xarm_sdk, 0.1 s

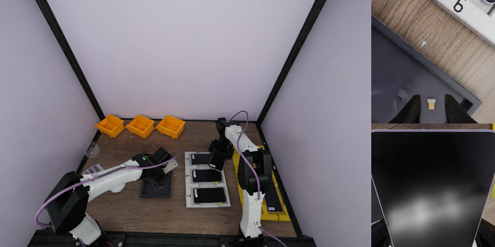R 402 -240 88, 0 1 -100, -39 -92 0, 76. L 269 49 83, 23 -27 -94, -77 -64 0, 22. Camera -83 -48 859, 69 0 -73, 2 -100 1
right.set_servo_cartesian([402.1, -239.8, 87.5, -179.7, 0.3, -22.9])
right.set_gripper_position(737)
left.set_servo_cartesian([268.7, 49.1, 83.2, -179.9, -20.6, -50.3])
left.set_gripper_position(214)

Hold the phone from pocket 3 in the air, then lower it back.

right.set_servo_cartesian([410.4, -277.5, 79.3, -180.6, -0.2, -16.6])
right.set_gripper_position(338)
left.set_servo_cartesian([264.0, 59.1, 70.7, -178.7, -13.3, -51.6])
left.set_gripper_position(213)
